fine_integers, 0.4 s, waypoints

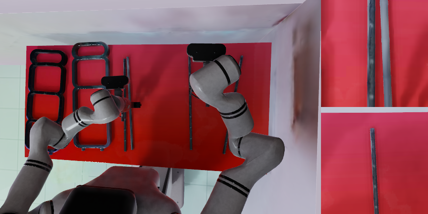R 368 -245 165, 1 0 -100, -1 -100 0, 41. L 306 45 28, 0 0 -100, 6 -100 0, 20. Camera 301 -181 858, 0 12 -99, 3 -99 -12
36777,-24515,16517,31385,-81,106,4094,30561,4456,2789,-31385,-871,5,2006

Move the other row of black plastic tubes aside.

36787,-24502,16539,31391,-82,119,4150,29689,6412,3022,-31373,-1281,6,2400
